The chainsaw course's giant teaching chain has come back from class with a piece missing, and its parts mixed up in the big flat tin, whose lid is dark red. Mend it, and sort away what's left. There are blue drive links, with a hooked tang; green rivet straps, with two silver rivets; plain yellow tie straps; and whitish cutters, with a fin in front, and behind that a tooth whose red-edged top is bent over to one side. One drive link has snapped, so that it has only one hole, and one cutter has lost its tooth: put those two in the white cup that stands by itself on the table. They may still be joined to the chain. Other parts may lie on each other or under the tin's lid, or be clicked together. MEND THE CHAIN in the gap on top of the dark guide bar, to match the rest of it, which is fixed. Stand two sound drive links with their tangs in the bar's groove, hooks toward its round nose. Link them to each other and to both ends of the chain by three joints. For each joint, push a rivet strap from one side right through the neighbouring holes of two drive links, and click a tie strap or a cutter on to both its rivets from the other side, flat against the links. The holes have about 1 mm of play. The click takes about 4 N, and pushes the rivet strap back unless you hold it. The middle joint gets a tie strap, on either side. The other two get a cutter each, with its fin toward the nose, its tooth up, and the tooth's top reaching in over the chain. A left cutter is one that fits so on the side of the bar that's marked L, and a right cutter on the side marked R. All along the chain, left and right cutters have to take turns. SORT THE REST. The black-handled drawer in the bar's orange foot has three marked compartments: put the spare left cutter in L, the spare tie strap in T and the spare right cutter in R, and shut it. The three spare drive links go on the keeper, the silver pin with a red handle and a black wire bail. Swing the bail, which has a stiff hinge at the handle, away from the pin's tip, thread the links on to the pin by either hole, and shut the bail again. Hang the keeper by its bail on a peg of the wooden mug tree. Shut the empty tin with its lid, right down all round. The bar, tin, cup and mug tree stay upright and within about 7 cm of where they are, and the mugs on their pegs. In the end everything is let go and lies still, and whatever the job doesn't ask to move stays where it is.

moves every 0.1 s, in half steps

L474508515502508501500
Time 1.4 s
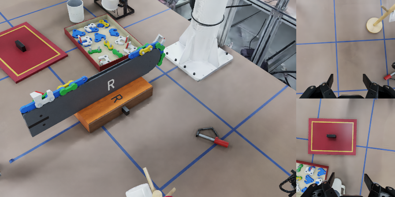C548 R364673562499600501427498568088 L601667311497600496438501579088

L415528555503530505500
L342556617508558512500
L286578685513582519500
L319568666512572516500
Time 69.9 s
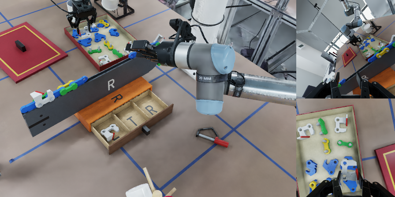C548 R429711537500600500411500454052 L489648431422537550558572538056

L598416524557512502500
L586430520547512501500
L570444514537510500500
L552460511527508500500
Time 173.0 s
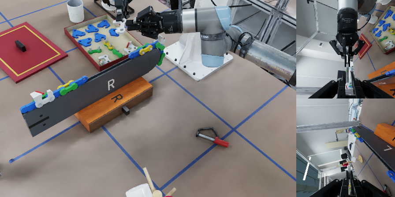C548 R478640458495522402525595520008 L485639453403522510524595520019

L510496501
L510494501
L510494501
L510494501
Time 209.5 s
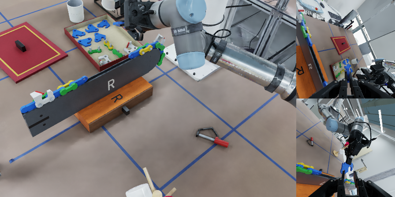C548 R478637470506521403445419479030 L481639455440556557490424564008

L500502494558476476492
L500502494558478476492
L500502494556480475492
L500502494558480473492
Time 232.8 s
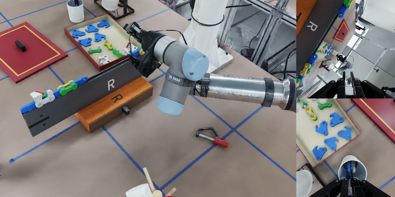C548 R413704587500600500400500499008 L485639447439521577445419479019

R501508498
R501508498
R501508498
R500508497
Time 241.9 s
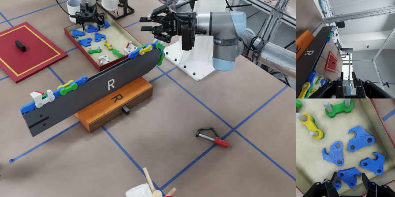C548 R435725561499599517400500496078 L496638453403518515483402508030

R501500498500500500460
hold
R500500500500500500460
R500498500500500500460
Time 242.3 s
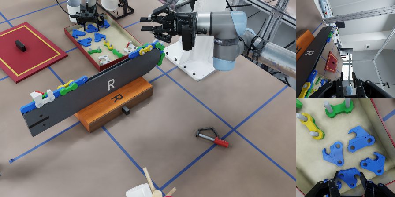C548 R435725560500599517400500496068 L496638453403518515483402508030

R500498500500500500460
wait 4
R500486500
R500478497
R500472497
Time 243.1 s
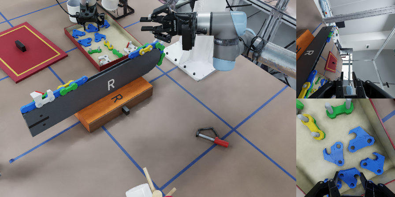C548 R435724560499599517400500496068 L496638453403518515483402508030

R498468496
R498466496
R498466496
R498470496
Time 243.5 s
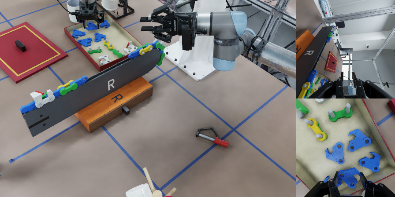C548 R435720560499599517400500496068 L496638453403518515483402508030

R500472497
R500474497
R500476497
R500478497
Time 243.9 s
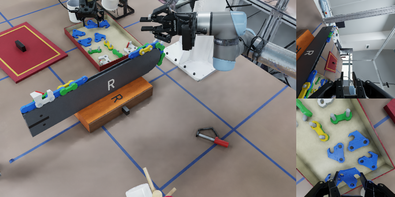C548 R435717559499599517400500496068 L496638453403518515483402508030

R498480499
R498482499
R498484499
R498486499
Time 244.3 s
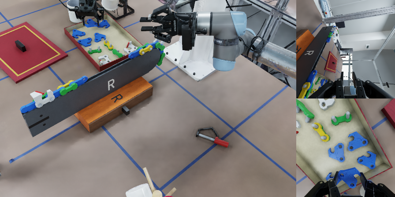C548 R435715559499599517400500496068 L496638453403518515483402508030

R500486500
R500488500
R500488500
R500488500
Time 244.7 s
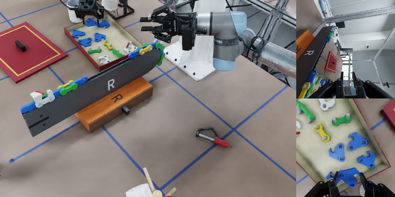C548 R435714558499599517400500496068 L496638453403518515483402508030

R497490500
R497490500
R497490500
R500490500
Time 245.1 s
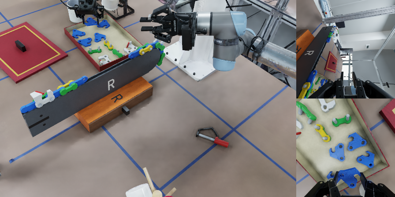C548 R435713558499599517400500496068 L496638453403518515483402508030

R500490500
R500490500
R500490500
R498490499
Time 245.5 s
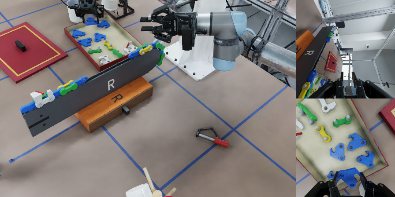C548 R435712558499599517400500496068 L496638453403518515483402508030

R497492500
R499494502
R499494502
R499496502
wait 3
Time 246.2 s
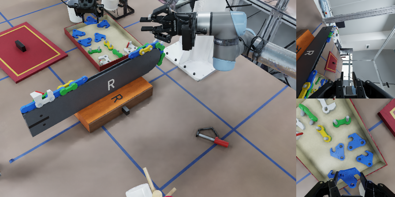C548 R435711558500599517400500496068 L496638453403518515483402508030

hold
R502500494
R507500477500508500490
R515498452498518499490
R526494419497530497490
R535490387495542496490
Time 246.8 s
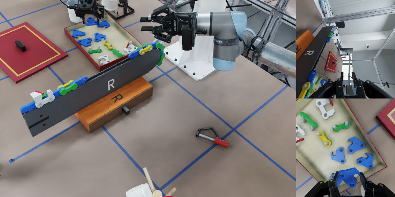C548 R436710553501599517400501502068 L496638453403518515483402508030

R545480354495554496490
R556468323494564495490
R565452297495574493490
R574432275495582490490
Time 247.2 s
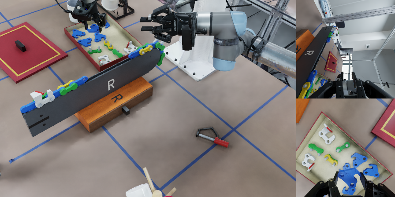C548 R443707533507599513404503527068 L496638453403518515483402508030

R581412261496588489490
R564426314498568490490
R569408308498570490490
R574390302501572490490
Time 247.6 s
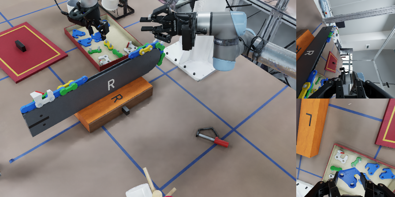C548 R451697508515599508418508556068 L496638453403518515483402508030

R584362284502580486490
R569386329502564489490
R573368328503566487490
R576354330505568486490
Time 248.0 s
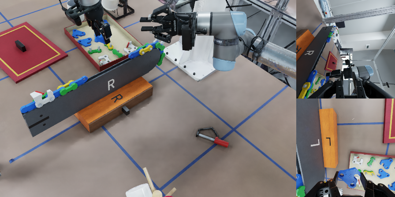C548 R460682485522598504438511578068 L496638453403518515483402508030

R584332324506572484490
R569364363505556488490
R570356370506556487490
R570356380508552488490
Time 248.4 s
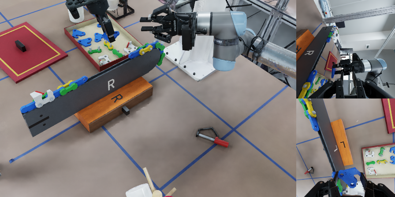C548 R469664467528596499461512591068 L496638453403518515483402508030

R570352386508552488490
R567356396508548488490
R558376415506542490490
R543406439505530491490
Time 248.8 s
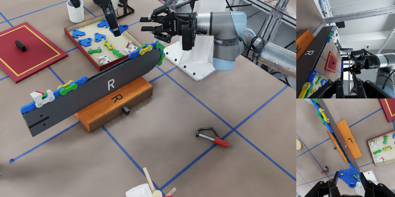C548 R477648455532595496481510598068 L496638453403518515483402508030

R529438461502520494490
R517464478503512497490
R509482487501506498490
R504490493
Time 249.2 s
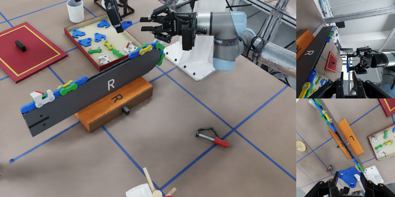C548 R480642452533594495487510599068 L496638453403518515483402508030

R502496494
R501498496
hold
hold
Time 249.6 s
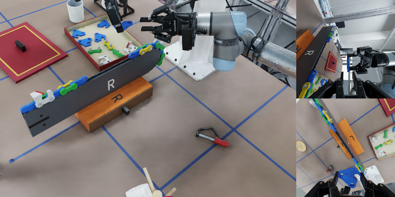C548 R480642451533594495488510599068 L496638453403518515483402508030

hold
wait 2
L492498501499502502490
L483498501499502502490
L479498500499502502490
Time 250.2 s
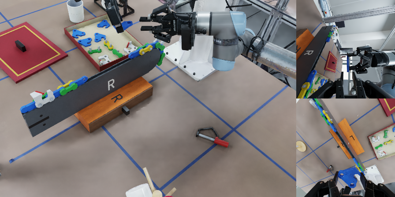C548 R480642451533594495488509599068 L496638454403518516483402508030

L474500499
L474502499
L474502499
L476504500
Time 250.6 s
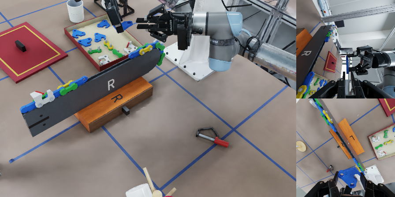C548 R480642451533594495488510599068 L493637454403517516484402508020

L479504500
L480504501
L483504501
L483504501
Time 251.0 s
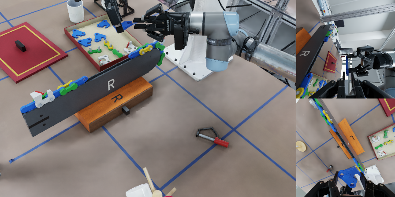C548 R480642451533594495488510599068 L490638454403517516484402508020

L486504501
L487504499
L487504499
L490504499
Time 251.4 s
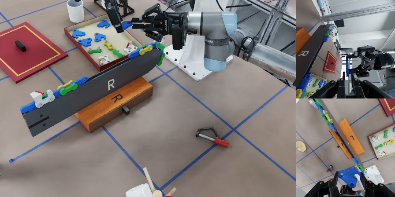C548 R480642451533594495488510599068 L489638454403517516484402508020

L490504499
L490504499
L490504499
L490502499
